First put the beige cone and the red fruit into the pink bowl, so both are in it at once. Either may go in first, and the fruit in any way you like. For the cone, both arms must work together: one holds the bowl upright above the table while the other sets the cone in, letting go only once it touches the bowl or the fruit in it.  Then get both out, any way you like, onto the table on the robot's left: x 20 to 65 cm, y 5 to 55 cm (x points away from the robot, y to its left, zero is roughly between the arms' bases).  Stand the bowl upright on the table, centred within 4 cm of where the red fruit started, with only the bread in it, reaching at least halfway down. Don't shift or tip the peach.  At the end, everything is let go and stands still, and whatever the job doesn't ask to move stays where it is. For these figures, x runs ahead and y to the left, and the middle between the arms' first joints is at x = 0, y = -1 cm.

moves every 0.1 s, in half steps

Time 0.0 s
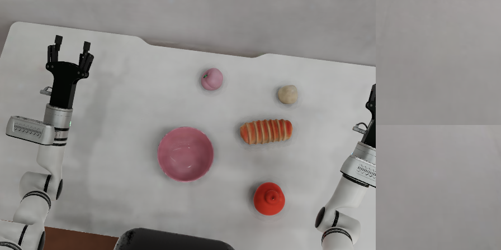C571 R612688337536457583592499460058e566683238 L437687360522458588597500476058e424683253

R502504498496504499500 L506504501493500497500
R505506493490510498500 L513510504487502492500
R508518483477520495500 L525524504471504484500
R515526476467530493500 L535534507458504478500
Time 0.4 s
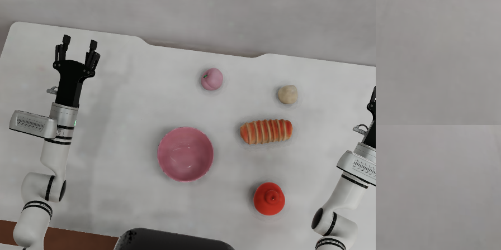C571 R614690335544466583586489450058e561687228 L441691362521470593596488474058e424686243

R515534467459534494495 L547544501448504473495
R515538463456536500495 L551552501441502470495e494502430
R511544462455528509495 L553554492437500473495e501500449
R505548463454522515500 L558556485436502475500
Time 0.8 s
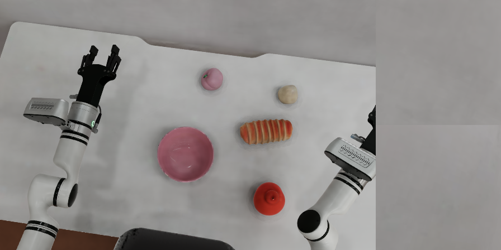C571 R617698328563492578572467439052e557688214 L453702362521507598590459484052e425687230

R495546464456510519500 L555556476436496477500
R487548468455502523500 L560556469434494477500
R476546471457490525495 L561550461434488479500
R464546475458478528495e595478460 L558540455437488485500
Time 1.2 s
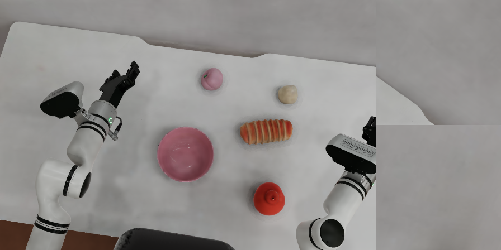C571 R615707322561524575576458451049e561686207 L463715354519550585581444515052e431687235

R452544473456462529495e661450456 L563534446437484483494
R445546470449450522500e695416467 L562528442437480483494
R436542463448436518500e750318497 L567518435437478483494e542468617
R436534463451426513500 L568516429437474481500
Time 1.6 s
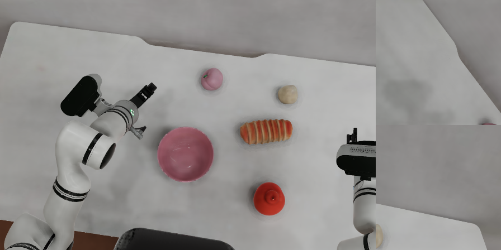C571 R603715318532553579592464487046e592672202 L473722343516579560569448551046e436684254

R437534445444408506500e685114643 L572504427439470481500
R445540415433390500500e596134658 L581500419436468477500e559446582
R482538377424376489494e520192649 L591486420437466473500
R512518365426372481494e475296629 L590478424439460473500
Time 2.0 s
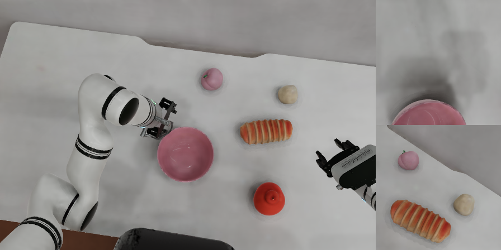C571 R583725308478577560577476559043e614623226 L489722325523596519537474589044e449673271

R511504371435374481500e463394607 L591472432448464473500
R504502374439376481500e464466596 L588472439454470474500e519464532
R508502406455408482500e474500573 L561478459467478483500e498476527
R503502441472440488500 L532486481480488491500
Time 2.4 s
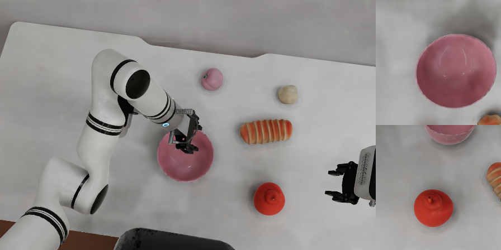C571 R583726290462592513524496597041e609614240 L504718314535593497516497599044e454667276

R499502478489476496500 L513494494493494495500
R497500496498494500500 L506496499
hold
hold
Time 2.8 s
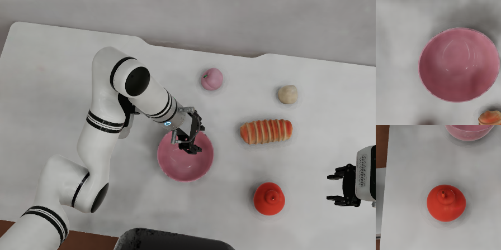C571 R583726287463593505513500599041e608615243 L506717313538593495513500599044e454666276

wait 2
R498506498 L505508493
R496512499 L510516488
R489526496 L528534472
R485538492 L541550462e491524479
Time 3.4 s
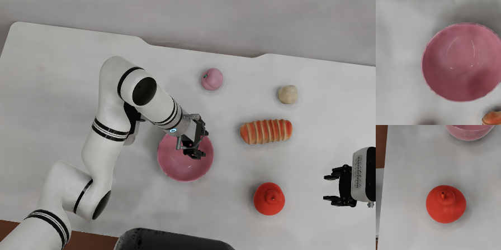C571 R581729287462592506513499599041e609617243 L509722310537593496513499599044e454669274

R478552487e509548491 L555568445e475526481
R474558488e510560486 L558578441
R471562484 L558582439
R471562484 L561582436
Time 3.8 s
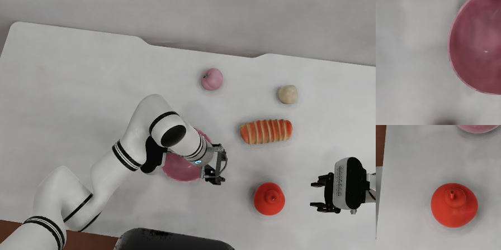C571 R576741285462592506513499599041e610627242 L522737298537593496513499599044e451673270

R474554488 L553570446
R478548489e499548492 L546560455
R489532494e500540488 L530540471
R491520493 L520524483
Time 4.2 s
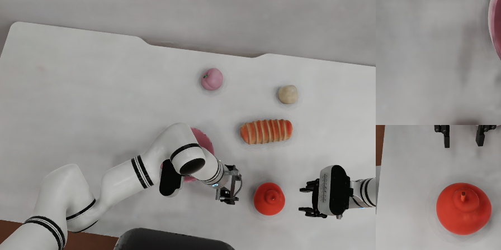C571 R572749283462592505513500599041e609634242 L530748290538593495513500599044e451673271

R497510496 L509510495e504490512
L504502499e501492510
L499500504
hold
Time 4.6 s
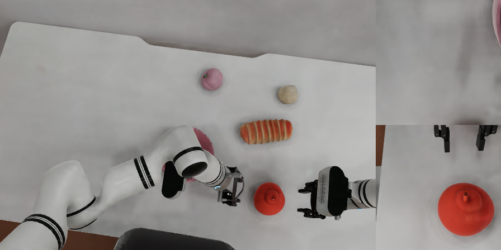C571 R572750283462592505513500599041e609635242 L530749289538593495513500599044e451672272

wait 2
R496508501 L502506502
R492514501 L504512501
R480528501 L510526499
R470538504 L518534495e516484512
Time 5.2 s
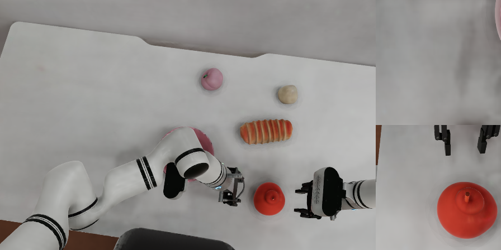C571 R570754283463593505514500599041e608638243 L532753289538593495513500599044e452671272

R456536504 L521536495e523478517
R451528507e485536508 L521534503
R451514509e489528506 L521522503
R450504505 L522510497
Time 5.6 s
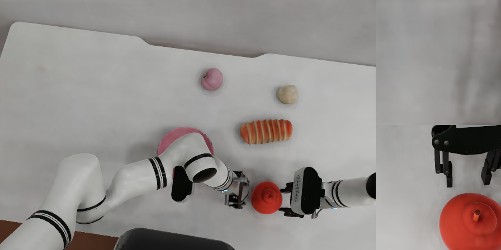C571 R561759285463593505514500599041e605644245 L536758288538593495513500599044e457668274

R462500504 L522502497
R471498506 L518500499
R484498502 L514498500
R486496502e499512494 L512498500
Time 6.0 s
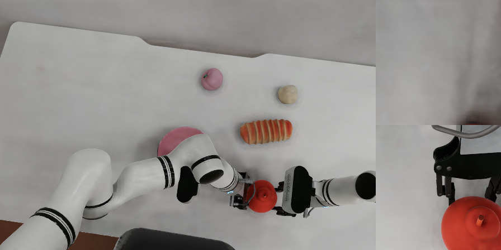C571 R558759285463593505514500599041e604644247 L538759288537593495513500599044e460664275

R488496502e501512492 L508498499
R488498500 L506496499e507490505
R490498498 L506496499e505490505
R492498499 L508496501
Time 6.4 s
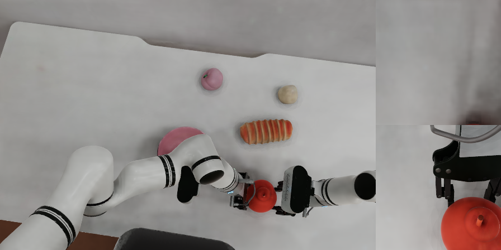C571 R557759286463593505514500599041e604645246 L538759288537593495513500599044e460663276

R492498499 L508496501
R492496499 L508496501
R492496499 L508496499
R492498499 L508496499
R492498499 L508496499
R492496499 L508496499
R492496499 L508496499
R492498499 L506496499
R492498499 L506498499
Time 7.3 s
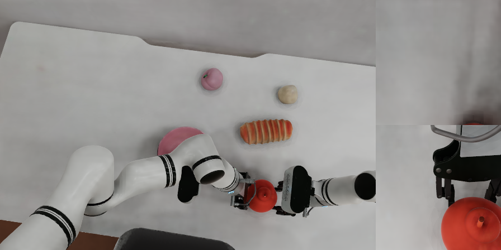C571 R557759286463593506514499599041e604645246 L538759288537593495513500599044e461663276

R492496499 L504498499
R490496499
R490496499
R490494499 L504496499
R490492499 L504494499
R486478500 L498482502
R482468503 L494470503
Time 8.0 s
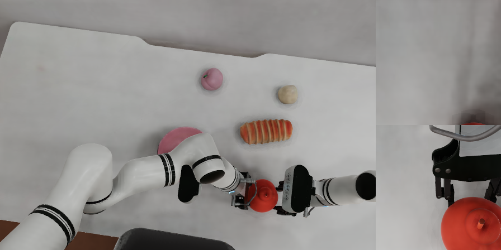C571 R557757286463593505514500599041e605643246 L538756288537593495513500599044e459662278

R469450511 L483454511e473468536
R460438514 L472442516e462458546
R440428529e495464523 L452432531
R426424535e485468533 L439428537
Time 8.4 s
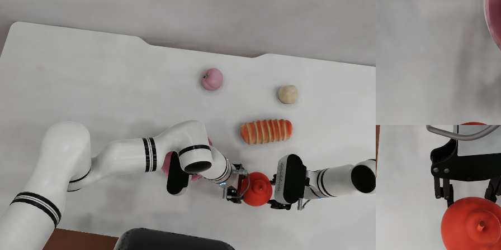C571 R550746289464593505515501599041e604636250 L531745291537593495514500599044e450655286

R407432544 L420440544
R398442549 L410450550
R388462551 L400470551
R386476549 L398482551
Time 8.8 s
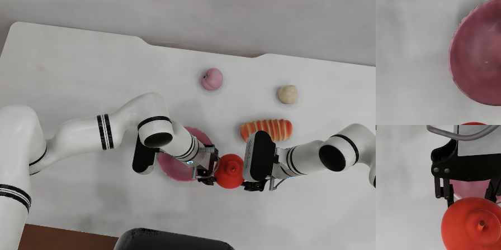C571 R532737298464593505515500599041e595633261 L513736301537593495514499599044e433650290

R384488549 L396496552
R384496549e415530555 L396502552
R395498544e420530544 L407504544
R406496536 L421504538
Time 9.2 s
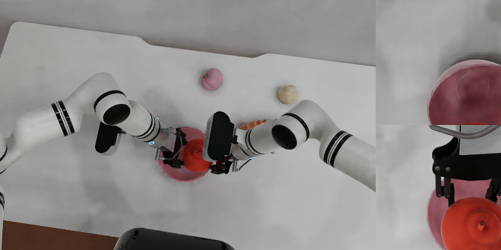C571 R514737308464593505514500599041e581637271 L495736310537593496515499599044e419648288

R433496524 L445504526
R449494514 L464504515
R470494504 L484502504
R482494501 L494500501
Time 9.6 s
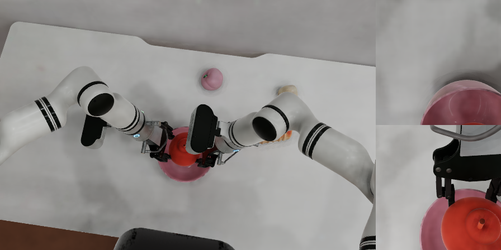C571 R507738311464593506514499599041e574639274 L488737313537593496513499599044e415648287

R486494498
R488494498
R488494498
R488494498
R488494498
R488494498
R488494498
R488502498 L502508500
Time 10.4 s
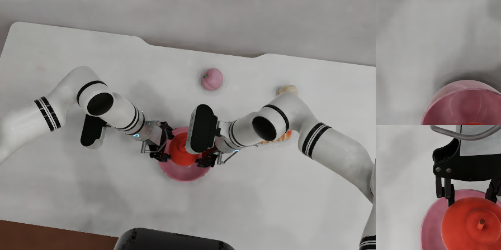C571 R507738311464593505514500599041e574639274 L488737313537593495513500599044e415648287

R488510498 L502516500
R490530498 L502534500
R490544498 L502550500
R489552496 L502556498
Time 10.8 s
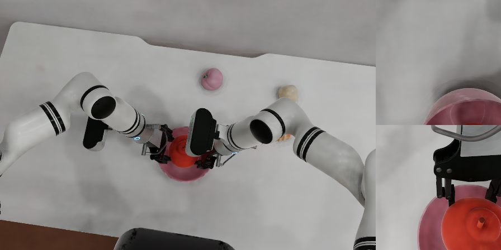C571 R507744311463593506513499599041e572644273 L488744314537593495513500599044e417652286

R491554495 L502556498
R495538495 L500542498
R501524494 L495528497
R507510495 L488512502
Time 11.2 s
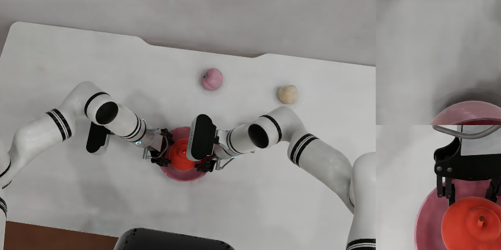C571 R507751311463593505513499599041e570649272 L488751313538592495513499599044e418656284

R511502494 L482504501
R512496498 L480500503
R512496500 L482502501
R508498499 L488504498
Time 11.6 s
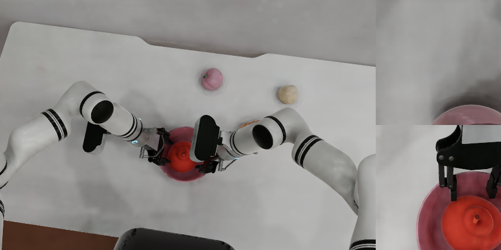C571 R508751310462592505513500599041e572649272 L486751314539592496513499599044e417656284

R506500499 L490504498
R504502499 L492504497
R504502499 L492504497
R504502499 L492504497
R504500501 L492504497
R504500501 L492504497
R504502499 L494504499
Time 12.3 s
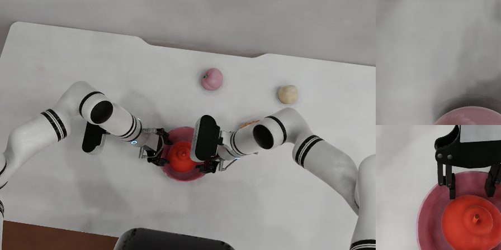C571 R509751310462592505513500599041e572649271 L486751314538592496513499599044e417656284

R504502499 L496502499
R504502499
R504502499
R504500499
R504500499
R504500499
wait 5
R504494499 L498494500
R504488499 L496486501
R510470502500502500500 L492470501500500500495
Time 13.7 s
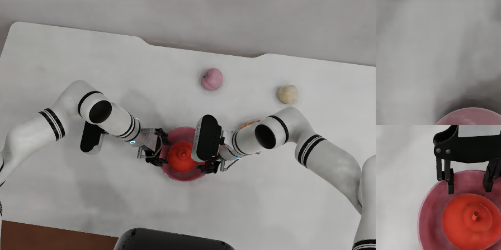C571 R509750310462592505514500599041e573648271 L485750313537593495513500599044e416655284

R514454502 L490458501500500500495
R530446514504514501500 L493456497503500495495
R544444522507526505500 L501460490505502491500
R568458536511540506517 L505480479506502485500
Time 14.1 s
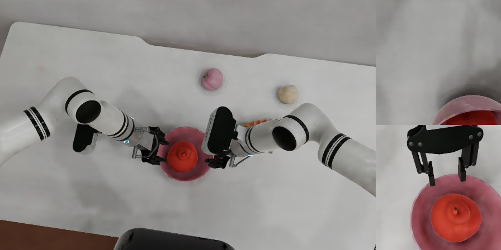C571 R516739313461591513528498596043e583640269 L484742312541591497514497599038e409652282

R584472546513552508517 L512494472507502481500
R592490549515556508512 L515502465507502481495
R592500551518560510500e557510447 L519504465507500481495
R592508549518560510500e550538440 L519504465507500479494
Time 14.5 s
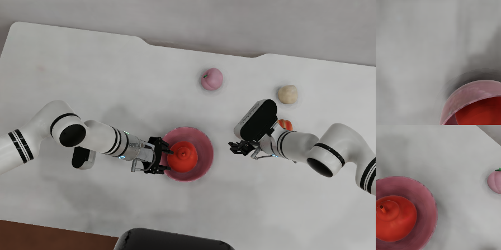C571 R535737323467586539568493573057e595638260 L487741305553585501515489598033e402656274

R592512549518558510500 L518506461507502479500
R592514549516558510500 L518506461507500479500
R589518543514560510500 L520506461507500479500
R589520543514562510500 L519506465505500481500
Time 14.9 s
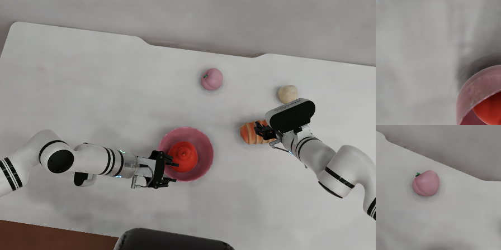C571 R554739334483578560593493536057e599652248 L491743298565576505514481597031e396662264

R587522544514562510500 L519504467503500481500
R569528544512554510500 L516502473504500485500
R553536543509548509500 L511504480502498490500
R528536538507538507500 L509500491501500494500
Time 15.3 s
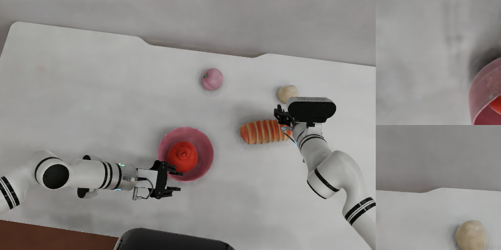C571 R569744344504572569600497498057e591667243 L494743293571570507513477596031e395665257

R509536531505528505500 L505500495
R499526522505516505500
R494516515503508504500
R497506508
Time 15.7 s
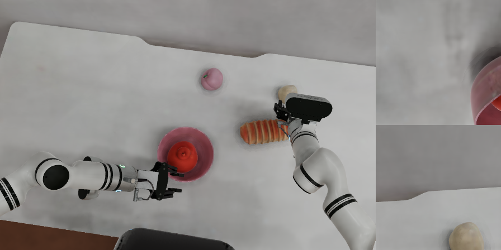C571 R570749348510571570599500487057e584672244 L494743293572569506513477597031e395666257

R495500505
R496500503
hold
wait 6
R501502506 L500502502
